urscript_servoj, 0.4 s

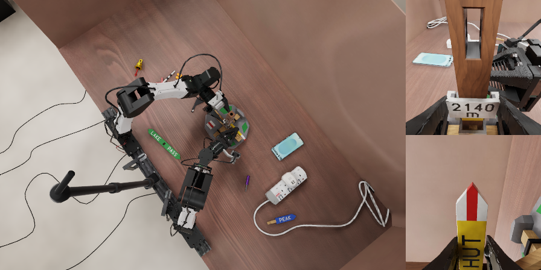R joints 38 119 35 84 31 89, 416 -45 129, 99 11 0, 0 0 -100, 22. L joints -10 114 70 -2 69 43, 412 25 156, 10 -96 -26, -99 -11 0, 45. Camera 181 -132 1406, 8 12 -99, 81 -58 0
servoj([0.6565, 2.0715, 0.6104, 1.4654, 0.5406, 1.5485]) # right
rq_move(198) # right
servoj([-0.1761, 1.9904, 1.2267, -0.0265, 1.2044, 0.7523]) # left
rq_move(136) # left

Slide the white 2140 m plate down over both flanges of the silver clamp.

rq_move(227) # right
servoj([-0.1755, 2.0033, 1.2165, -0.0073, 1.2004, 0.7546]) # left
rq_move(163) # left
